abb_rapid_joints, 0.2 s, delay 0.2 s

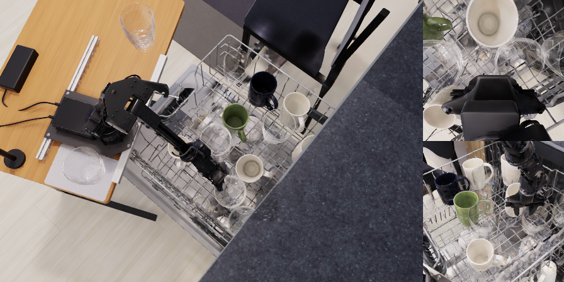R joints -10 24 28 22 31 -58, 319 -28 137, 16 15 -98, 50 -86 -5, 27. Camera 366 -236 1118, -9 29 -95, 96 29 0
MoveAbsJ [-9.6,23.6,28.4,21.7,30.6,-57.7], vmax, fine, tool0;
g_MoveTo 26.9;

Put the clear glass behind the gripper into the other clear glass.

MoveAbsJ [-8.6,26.0,27.0,23.3,29.1,-60.3], vmax, fine, tool0;
g_MoveTo 27.8;
